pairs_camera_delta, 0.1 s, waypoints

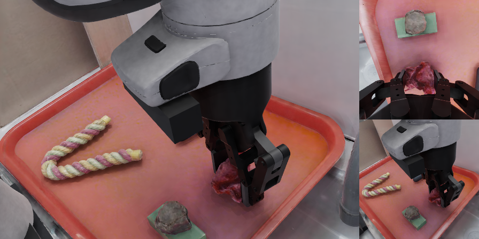R 60 59 441, 15 75 65, -50 -51 70, 43. Camera 362, -21 -75 -62

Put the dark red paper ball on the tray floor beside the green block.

position x=+1 y=-2 z=+0 rotation rx=+0.3 ry=-0.6 rz=-0.9 grip=-40
